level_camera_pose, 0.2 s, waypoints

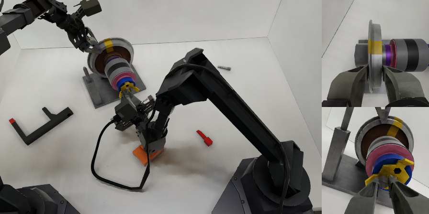R -121 612 467, -45 -1 89, 82 -41 41, 11. L -220 534 609, 44 87 21, 44 -1 -90, 23. Camera 715, -1 83 56, 100 1 0
R470653367455499589582459541011 L445633402544587521544499410023

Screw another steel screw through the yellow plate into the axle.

R470654367454499589586474544000 L445633402544587521544499410001
